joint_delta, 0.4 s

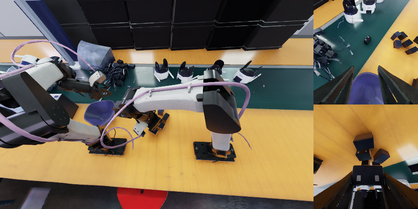R joints 77 116 91 -78 16 -60, 117 31 107, 22 -27 -94, 67 74 -6, 52. L joints 33 79 58 -66 46 85, 259 301 185, 42 -59 -69, -81 -59 1, 51. Camera -93 -5 594, 54 5 -84, 5 -100 -3

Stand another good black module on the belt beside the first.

R393508534507413573490 L500500500500500500501
